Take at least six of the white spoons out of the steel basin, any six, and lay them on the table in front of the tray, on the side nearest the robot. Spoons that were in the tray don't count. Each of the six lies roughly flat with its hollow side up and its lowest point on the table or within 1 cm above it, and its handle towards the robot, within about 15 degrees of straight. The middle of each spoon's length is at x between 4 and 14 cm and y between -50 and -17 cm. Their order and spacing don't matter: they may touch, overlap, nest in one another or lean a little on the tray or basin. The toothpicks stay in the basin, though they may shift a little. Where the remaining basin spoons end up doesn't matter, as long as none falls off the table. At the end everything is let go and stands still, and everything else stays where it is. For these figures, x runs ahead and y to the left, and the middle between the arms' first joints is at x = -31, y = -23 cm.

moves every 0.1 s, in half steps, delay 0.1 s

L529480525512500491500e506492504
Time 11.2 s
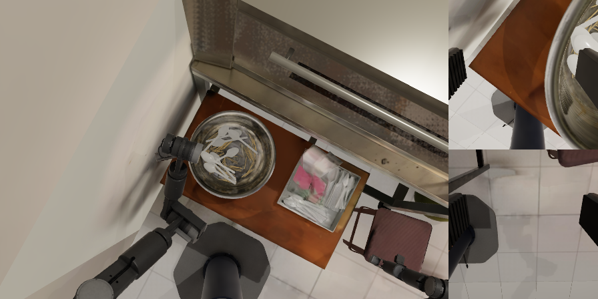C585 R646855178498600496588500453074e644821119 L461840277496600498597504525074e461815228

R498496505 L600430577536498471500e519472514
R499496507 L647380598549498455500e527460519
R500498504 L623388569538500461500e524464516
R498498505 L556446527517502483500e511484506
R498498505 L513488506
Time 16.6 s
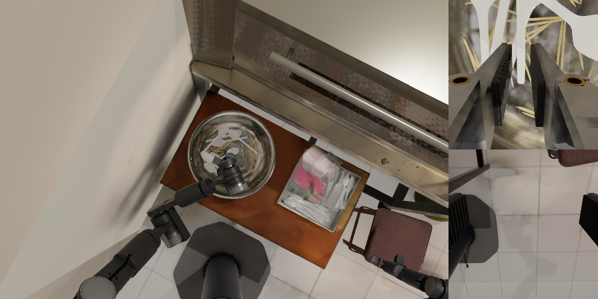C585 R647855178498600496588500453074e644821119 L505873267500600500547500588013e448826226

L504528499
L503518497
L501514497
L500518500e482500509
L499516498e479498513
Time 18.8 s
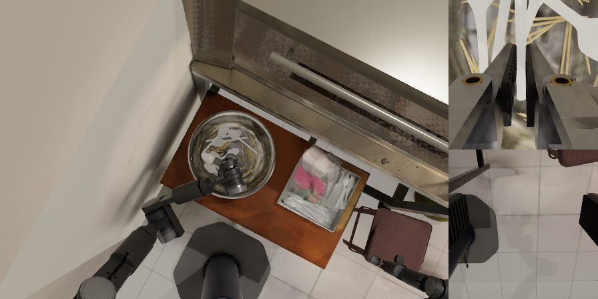C585 R647855178498600496588500453074e644821119 L505875267499600500547501588006e444825230

L503478503
L503474501
L504480500e497488514
L504478500e496486517
L500472504
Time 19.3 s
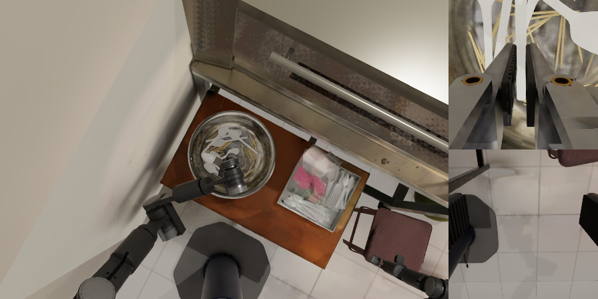C585 R647855178498600496588500453074e644821119 L506869266500600499547501588006e445822233

L501480504
L501486502
L500486500
L503490501
L503496501
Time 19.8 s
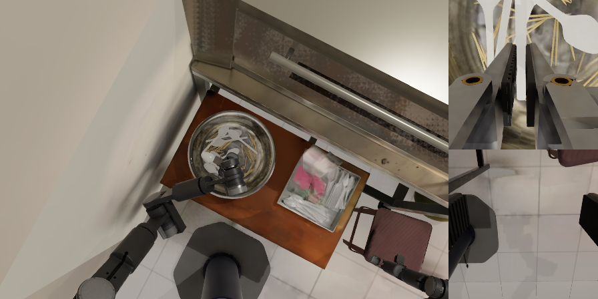C585 R647855178498600496588500453074e644821119 L506865267499600500548500588006e445820234

hold
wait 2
L506498498499504498500e498500501
L518492491494516491500e498494505
L531482481488530486500e498488512
L546472475486538480500e500482517
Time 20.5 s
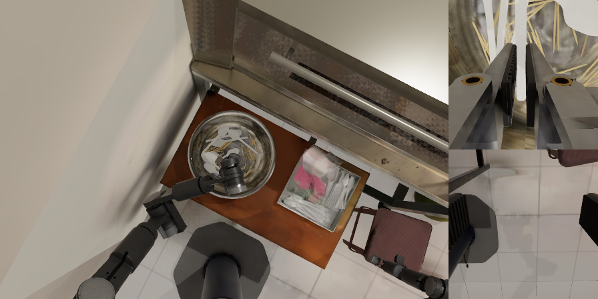C585 R647855178498600496588500453074e644821119 L509863264503600496556501583006e446819235

L555460470485544474500e499478520
L559450464486550469500e498476522
L559440464486552465500e498474522
L556432463488548464500e498474522
L551430465492542464500e497474520
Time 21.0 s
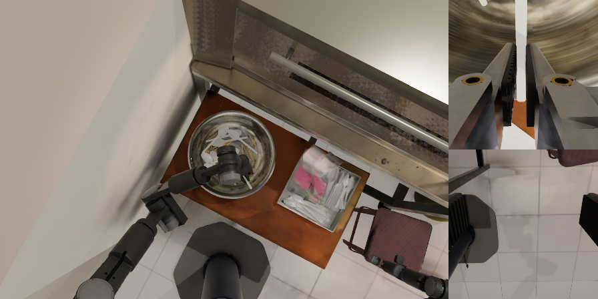C585 R647855178498600496588500453074e644821119 L525851254525593475587490548006e445814240

L540434471494536468500e499478518
L528448478495528476500e501482513
L517466489499516486500e501490508
L506488498500504496500e499496503
hold
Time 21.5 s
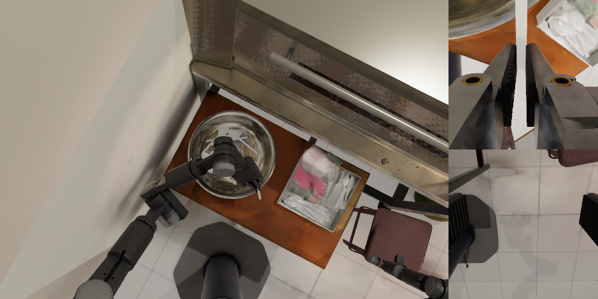C585 R647855178498600496588500453074e644821119 L533838247536585462592472526006e445809244

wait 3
L503500497499502498500e497502499
L514500486499508492500e499506496
L526500474498516484500e498510494
L538500465497520477500e496514491
L545500456495524472500e496518489
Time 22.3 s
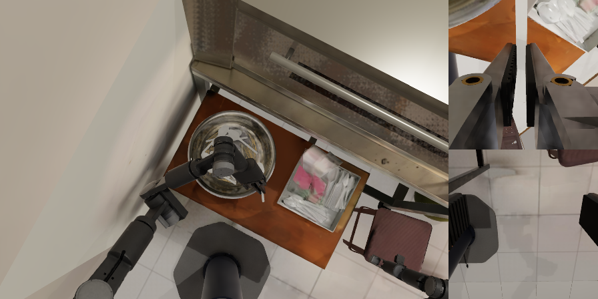C585 R647855178498600496588500453074e644821119 L538836244542581458591463518006e445810243

L550496448495528465500e495520487
L556492445495526461500e494522485
L558488447496524457500e495524483
L558484447497522454500e494524481
L558480451497518454500e495522483
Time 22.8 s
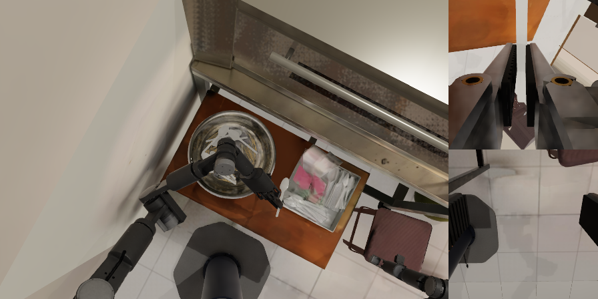C585 R647855178498600496588500453074e644821119 L553833231557560444572431498006e443815240

L555476459497514456500e497522482
L549474465500510457500e497520482
L545476473501506459500e495520483
L540480482500502463500e496518484
L534482488501500470500e497516486
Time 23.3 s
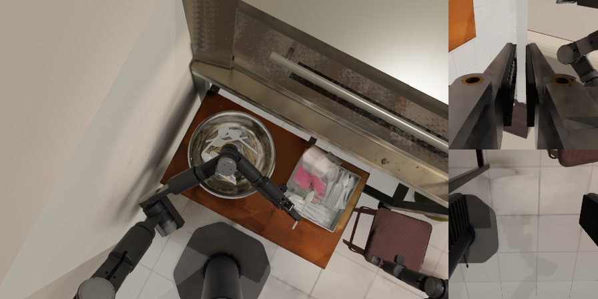C585 R647855178498600496588500453074e644821119 L568825221570533437536407491006e442821235

L525486492501500476500e497512488
L517490495500498483500e499510492
L510494498499498492500e498506494
Le499502498
hold
